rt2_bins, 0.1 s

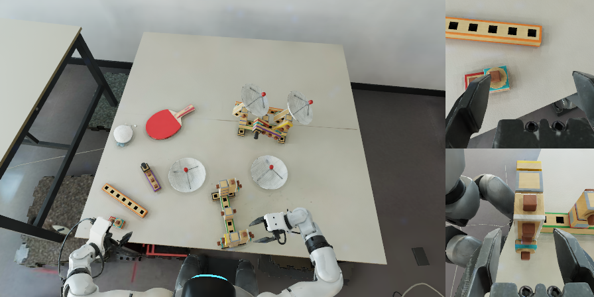R 230 -121 144, -25 83 -50, 96 29 0, 51. L 225 361 78, 69 -33 -65, -37 -93 8, 83. Camera 65 -12 1050, 47 2 -88, 6 -100 1

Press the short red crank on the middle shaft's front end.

0 128 128 128 128 128 128 97 129 134 127 130 130 131 1
